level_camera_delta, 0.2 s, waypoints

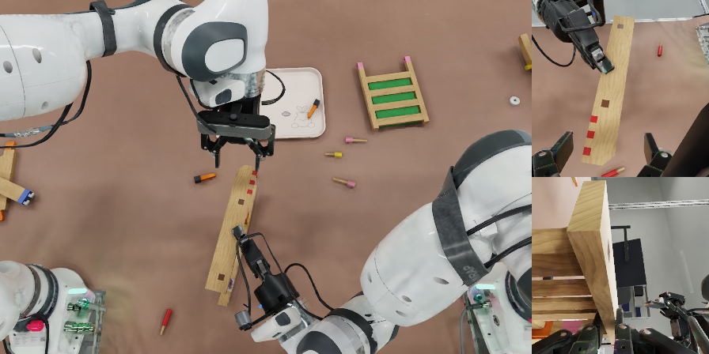R -75 851 192, -53 -2 85, 2 -100 -1, 13. L -78 787 318, -9 86 -50, -99 -5 9, 72. Camera 1034, -2 94 35, 100 2 0

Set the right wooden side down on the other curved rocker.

R502500500500500500488 L513512500500512498501
